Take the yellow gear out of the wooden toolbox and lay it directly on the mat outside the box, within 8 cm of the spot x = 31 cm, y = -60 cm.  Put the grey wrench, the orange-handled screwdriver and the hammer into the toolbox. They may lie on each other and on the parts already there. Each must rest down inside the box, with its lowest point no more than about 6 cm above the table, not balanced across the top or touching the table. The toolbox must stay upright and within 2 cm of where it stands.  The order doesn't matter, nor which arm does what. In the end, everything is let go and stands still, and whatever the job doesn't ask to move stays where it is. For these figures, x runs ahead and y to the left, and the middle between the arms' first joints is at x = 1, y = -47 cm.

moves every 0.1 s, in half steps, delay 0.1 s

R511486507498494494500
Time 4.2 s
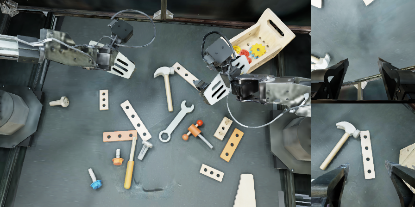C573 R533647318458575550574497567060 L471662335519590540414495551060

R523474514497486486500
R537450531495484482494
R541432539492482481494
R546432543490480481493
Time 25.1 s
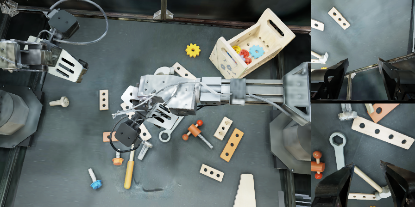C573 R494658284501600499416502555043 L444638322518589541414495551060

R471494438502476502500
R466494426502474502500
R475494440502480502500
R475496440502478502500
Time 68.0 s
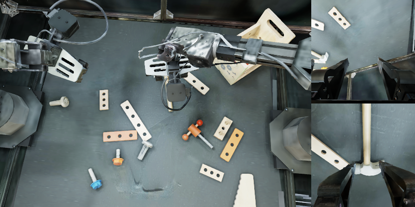C573 R508664321499600501400499490039 L444638322519589541414495551060

R504572500
R508564495
R512554495500498494500
R512536495
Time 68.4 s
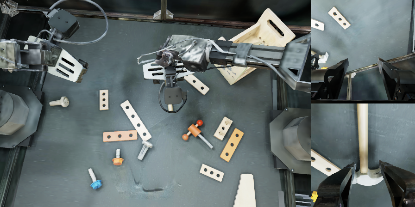C573 R507672321498600502401499490039 L444638322519589541414495551060

R512524495
R512518495
R512518495
R512516495
R512516495
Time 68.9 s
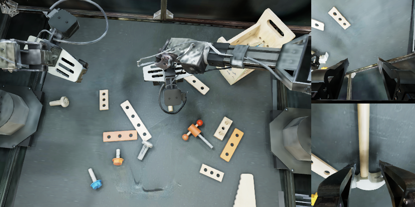C573 R507674321499600502401500489039 L444638322519589541414495551060

R510512497
R506508498
R502504500500500500468
R502502500498500500468
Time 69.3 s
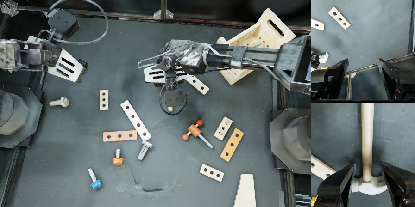C573 R508676321501600501401501489026 L444638322519589541414495551060

R502502500498500500481
R500500500500500500494
R500500500500500500494
R500500500500502500494
R500470500
R500442502
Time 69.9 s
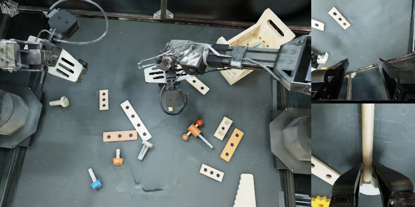C573 R509676320501600501401501489014 L444638322519589541414495551060

R496402502
R491370507
R489372507502500506490
R491384507502500506490
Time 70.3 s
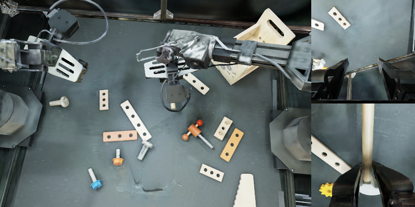C573 R510660320503600500401503489014 L444638322519589541414495551060

R493422507502502506490
R493452507502502506490
R493472507502500506490
R493474507504500506490
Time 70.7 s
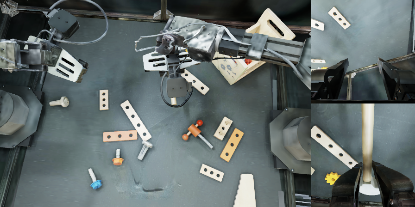C573 R509654319503600499401503489014 L444638322519589541414495551060

R493476507504500506490
R493476509504500506490
R494480506
R496488504
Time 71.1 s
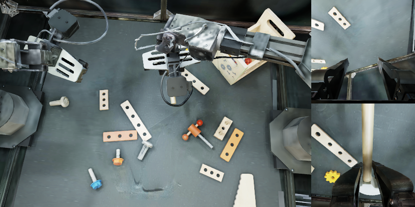C573 R509651320501600501401501489014 L444638322519589541414495551060

R498494502
hold
hold
hold
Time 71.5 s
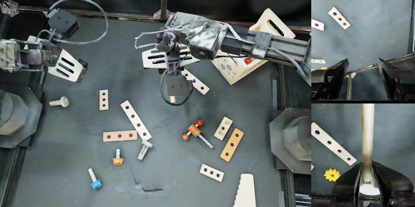C573 R508651320501600501401501489014 L444638322519589541414495551060

hold
R516486505498510502490
R531470512498520504490
R556454520494532504490
R574448524492538503490
R580454526492540503490
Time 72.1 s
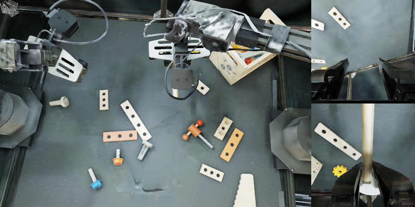C573 R515642324497600500400497505014 L444638322519589541414495551060

R580466522492538503490
R561480513492528501490
R563490515492528501490
R570494517490532501490
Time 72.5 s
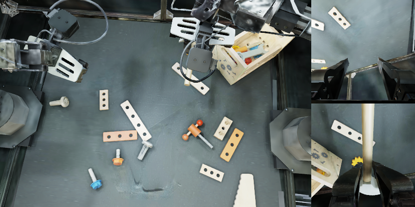C573 R526635328493600499403494524014 L444638322519589541414495551060

R564498517490528501490
R568504521490530501490
R572508518490532501490
R563510515490528501490
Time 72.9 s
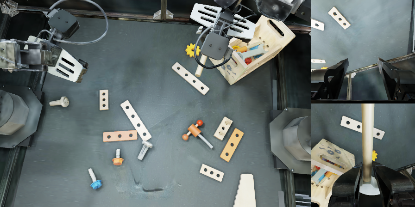C573 R538632332491599497409493541014 L444638322519589541414495551060

R568514519490528501490
R572518518488530501490
R566518517488530501490
R570518520488530501490
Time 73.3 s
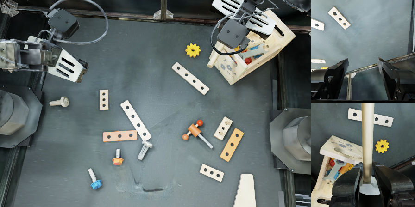C573 R549631337488599495418493556014 L444638322519589541414495551060

R572518518488532501490
R564518517488528501490
R570520519488530501490
R572520518486530501490
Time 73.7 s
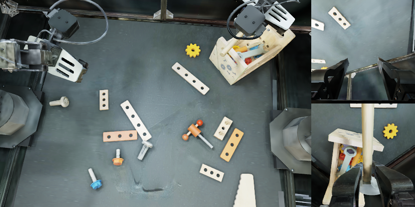C573 R561631341485599494429493570014 L444638322519589541414495551060

R568520517486528501490
R561520513486526501490
R553520510488524501490
R547520508488520501490
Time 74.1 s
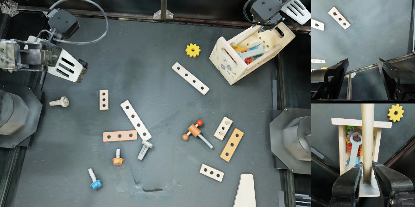C573 R572632346482598493441495580014 L444638322519589541414495551060

R539522507488518501490
R530522502488514501490
R520526500490510501490
R516532499490508499490
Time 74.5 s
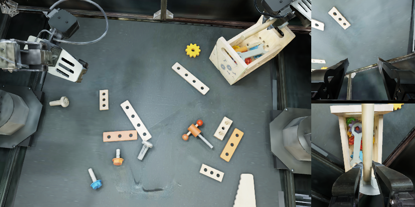C573 R578632348480598492448496585014 L444638322519589541414495551060

R512536499490506499490
R512536499490506499490
R514538499490506499490
R514536499490508501490
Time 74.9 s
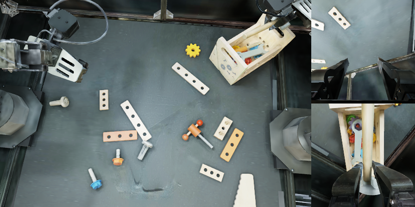C573 R580633348480598492450497587014 L444638322519589541414495551060

R510534497490506501490
R506530494490504499490
R502526494492502499490
R501526492492500499490
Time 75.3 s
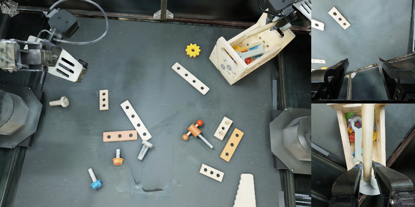C573 R581635349480598492452497588014 L444638322519589541414495551060

R501526492492500499490
R499524492492500499490
R500518496494500500490
R500512498
R500506498
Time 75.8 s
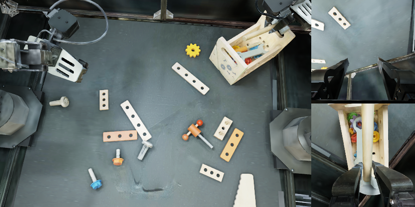C573 R581637348480597489453500588014 L444638322519589541414495551060

hold
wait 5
R498508500502500498490
R498518500
R498546500
